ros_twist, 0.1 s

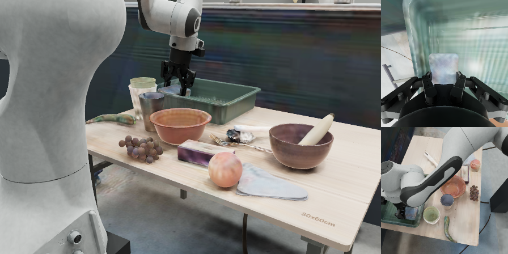R 737 263 60, -1 20 -98, -10 -97 -20, 59. Camera -266 -377 363, 81 47 -35, 50 -87 0

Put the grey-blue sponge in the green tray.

twist: {linear: {x: -0.010, y: 0.000, z: -0.033}, angular: {x: -0.01, y: -0.04, z: -0.01}}
gripper: {position: 0.019}
